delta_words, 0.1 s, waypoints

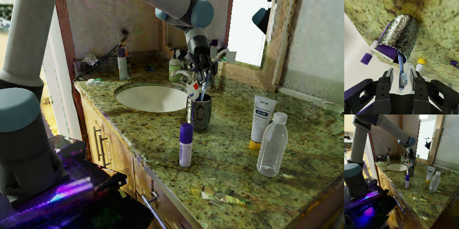R 115 218 710, 14 62 -77, 83 35 43, 30. Camera 374, 0 44 90, 100 -1 0

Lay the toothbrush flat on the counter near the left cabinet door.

R down 2 near 2 tipaway 0 close 30
